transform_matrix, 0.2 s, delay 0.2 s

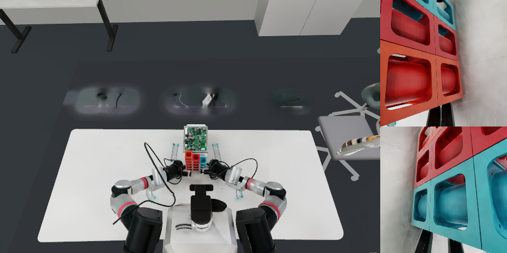R 429 -81 31, 53 55 -65, 79 -4 61, 17. L 425 92 27, 51 -57 -65, -76 7 -65, 0. Camera -89 17 1425, 51 2 -86, 0 -100 -2
right matrix: -0.312 0.790 0.527 0.429 0.835 -0.036 0.549 -0.081 0.453 0.612 -0.648 0.031; gripper: 0.017
left matrix: -0.412 -0.756 0.510 0.425 -0.822 0.067 -0.565 0.092 0.393 -0.652 -0.649 0.027; gripper: 0.000

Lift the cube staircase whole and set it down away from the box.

right matrix: -0.312 0.789 0.529 0.429 0.835 -0.037 0.549 -0.076 0.453 0.613 -0.648 0.032; gripper: 0.016
left matrix: -0.413 -0.755 0.509 0.425 -0.821 0.066 -0.567 0.086 0.395 -0.652 -0.647 0.028
